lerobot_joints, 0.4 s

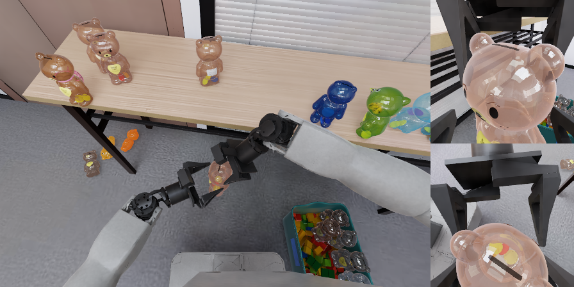R joints -36 -42 63 112 -6 -31 63, 388 35 730, -22 60 -77, 94 34 0, 73. L joints -22 31 -16 -112 19 -7 40, 379 62 699, 43 -90 -7, -90 -43 0, 89. Torso joints -453. Base. Camera 159 58 1321, 48 0 -88, 0 -100 0
{"right_j1.pos": -36.2, "right_j2.pos": -41.6, "right_j3.pos": 63.3, "right_j4.pos": 112.0, "right_j5.pos": -6.2, "right_j6.pos": -31.0, "right_j7.pos": 62.7, "right_grip.pos": 81, "left_j1.pos": -21.9, "left_j2.pos": 31.5, "left_j3.pos": -15.8, "left_j4.pos": -111.5, "left_j5.pos": 18.6, "left_j6.pos": -6.5, "left_j7.pos": 39.8, "left_grip.pos": 99, "t1.pos": -453.4, "forward.pos": 0.0, "left.pos": 0.0, "turn_left.pos": 0.0}

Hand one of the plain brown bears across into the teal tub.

{"right_j1.pos": -33.3, "right_j2.pos": -47.5, "right_j3.pos": 63.7, "right_j4.pos": 113.9, "right_j5.pos": -7.6, "right_j6.pos": -34.1, "right_j7.pos": 56.5, "right_grip.pos": 68, "left_j1.pos": -30.4, "left_j2.pos": 33.4, "left_j3.pos": -7.5, "left_j4.pos": -119.0, "left_j5.pos": 20.9, "left_j6.pos": -3.9, "left_j7.pos": 32.2, "left_grip.pos": 100, "t1.pos": -453.4, "forward.pos": 0.0, "left.pos": 0.2, "turn_left.pos": 0.1}
